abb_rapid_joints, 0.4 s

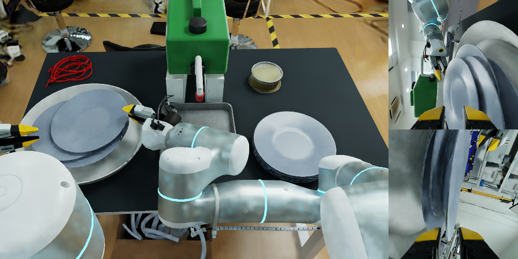R joints -16 53 -79 107 -17 128 -131, 730 215 100, 50 82 -28, -6 36 93, 24. L joints 87 103 44 92 5 18 130, 638 469 114, 39 -89 -22, -14 18 -97, 23. Camera 57 38 845, 63 -2 -78, -2 -100 1
T_ROB_R: MoveAbsJ [-16.1,53.3,-78.6,106.6,-17.3,127.8,-131.1], vmax, fine, tool0;
T_ROB_R: g_MoveTo 23.7;
T_ROB_L: MoveAbsJ [87.1,102.9,43.6,91.6,5.1,17.7,130.0], vmax, fine, tool0;
T_ROB_L: g_MoveTo 23.2;

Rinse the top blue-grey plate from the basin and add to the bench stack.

T_ROB_R: MoveAbsJ [-14.7,53.0,-79.4,105.2,-17.1,127.2,-131.5], vmax, fine, tool0;
T_ROB_R: g_MoveTo 24.0;
T_ROB_L: g_MoveTo 23.8;
